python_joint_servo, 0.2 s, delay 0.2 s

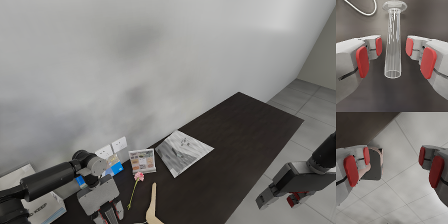R joints -63 67 -124 125 42 -127 -128, 344 -420 268, 3 0 -100, 2 -100 0, 106. L joints -124 -96 138 -37 -36 72 110, 361 270 27, -18 -14 -97, -61 79 0, 58. Torso joints 240. Base. Camera 73 0 936, 79 0 -62, 0 -100 0
right.servo_j([-1.093, 1.173, -2.168, 2.177, 0.738, -2.221, -2.236])
right.gripper.move(0.106)
left.servo_j([-2.166, -1.677, 2.411, -0.648, -0.628, 1.248, 1.917])
left.gripper.move(0.058)
torso.move(0.240)
base.move(0.000, 0.000, 0.000)

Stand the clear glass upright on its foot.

left.servo_j([-2.166, -1.685, 2.411, -0.627, -0.628, 1.233, 1.923])
left.gripper.move(0.059)
